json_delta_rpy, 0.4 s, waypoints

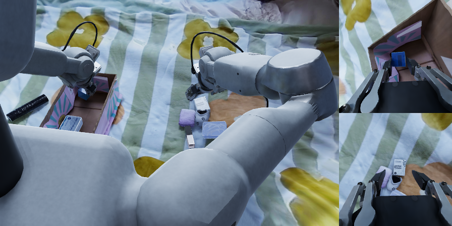R 686 -218 100, 42 9 -90, 42 -90 10, 75. L 682 202 71, 44 23 -87, -28 -88 -38, 37. Camera -184 -224 1006, 65 9 -75, 14 -99 1

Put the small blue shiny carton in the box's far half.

{"right": {"position": {"x": 5.3, "y": -5.2, "z": -2.3}, "rotation": {"roll": -0.5, "pitch": 0.2, "yaw": -2.1}, "grip": 0.74}, "left": {"position": {"x": -2.0, "y": 2.1, "z": -16.8}, "rotation": {"roll": 0.2, "pitch": 0.0, "yaw": -0.3}, "grip": 0.23}}
